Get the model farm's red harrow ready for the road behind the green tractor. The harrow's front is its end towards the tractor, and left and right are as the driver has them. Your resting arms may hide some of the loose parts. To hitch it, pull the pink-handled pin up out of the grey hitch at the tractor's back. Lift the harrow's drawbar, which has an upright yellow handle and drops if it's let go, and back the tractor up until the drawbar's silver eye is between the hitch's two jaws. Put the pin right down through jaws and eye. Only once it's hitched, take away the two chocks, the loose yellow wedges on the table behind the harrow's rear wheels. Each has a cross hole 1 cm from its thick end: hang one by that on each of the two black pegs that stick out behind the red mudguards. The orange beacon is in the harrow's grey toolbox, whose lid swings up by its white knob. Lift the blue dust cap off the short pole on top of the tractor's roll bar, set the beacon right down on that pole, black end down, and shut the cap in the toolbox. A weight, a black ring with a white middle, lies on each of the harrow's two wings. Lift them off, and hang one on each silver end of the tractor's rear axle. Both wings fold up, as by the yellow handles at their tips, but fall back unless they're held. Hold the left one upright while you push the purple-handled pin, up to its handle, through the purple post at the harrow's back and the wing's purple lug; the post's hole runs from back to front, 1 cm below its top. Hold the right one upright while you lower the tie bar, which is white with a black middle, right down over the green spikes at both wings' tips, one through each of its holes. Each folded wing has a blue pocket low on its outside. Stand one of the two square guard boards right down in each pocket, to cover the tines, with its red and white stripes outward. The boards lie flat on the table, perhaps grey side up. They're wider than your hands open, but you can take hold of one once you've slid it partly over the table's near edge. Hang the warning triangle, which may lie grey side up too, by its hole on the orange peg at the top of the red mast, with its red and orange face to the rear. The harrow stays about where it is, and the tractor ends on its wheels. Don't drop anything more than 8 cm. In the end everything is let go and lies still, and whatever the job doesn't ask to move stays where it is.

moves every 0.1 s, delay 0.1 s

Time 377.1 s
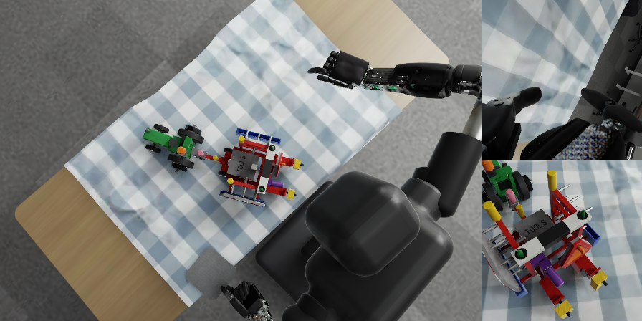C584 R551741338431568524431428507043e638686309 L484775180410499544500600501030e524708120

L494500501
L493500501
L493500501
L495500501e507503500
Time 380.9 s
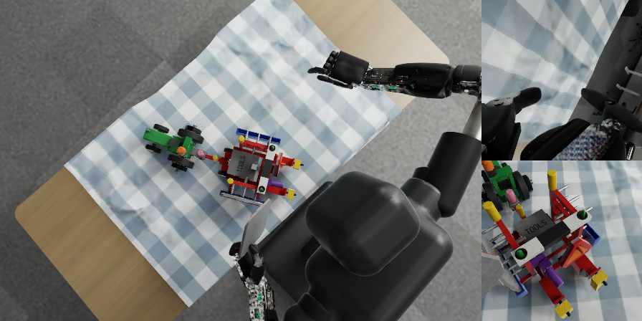C584 R551741338431568524431428507043e638686309 L503718222507426567416532543005e515715125

L512484530497512516500
L512485530496512516500
L511486530496512516500
L511486529496512515500
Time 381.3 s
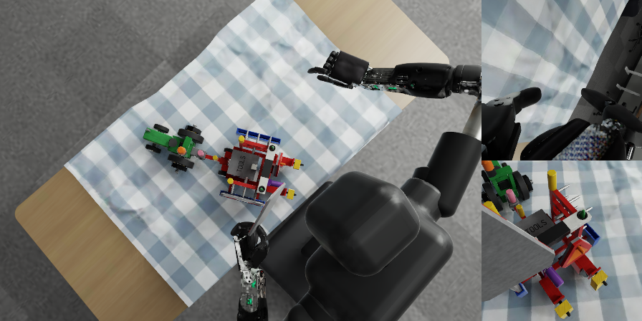C584 R551741338431568524431428507043e638686309 L508713234534436569419517556005e504720133

L511486530495511515500
L511487530495511516500
L511487529496511517500e466499535
L510487529496510517500e467496537
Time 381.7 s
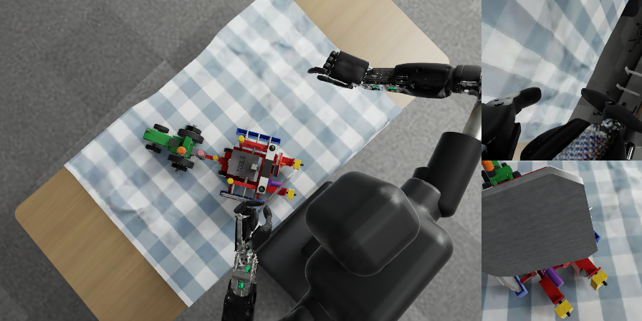C584 R551741338431568524431428507043e638686309 L512709246558452566427505568005e492723144

L509488529495510516500
L509488529495510516500
L510488529495510517500
L510487529495509517500
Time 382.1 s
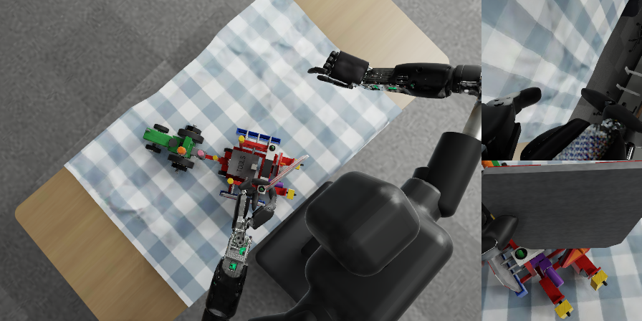C584 R551741338431568524431428507043e638686309 L516705258576474560437496577005e480721160

L509488528495509517500
L509488528495509516500
L508489528495508517500
L508489527495507518500
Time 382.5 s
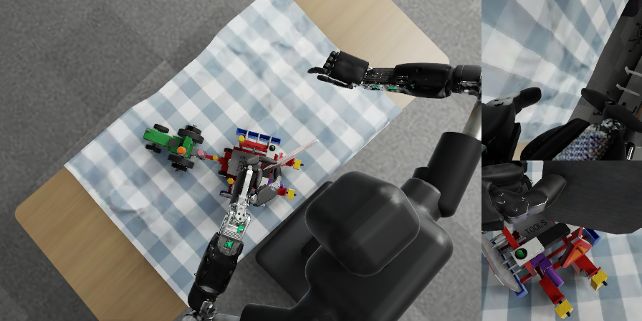C584 R551741338431568524431428507043e638686309 L519702270586499551449490585005e473716177

L508490527495507518500
L508490527495507517500
L507491527495506517500
L507492526495506518500
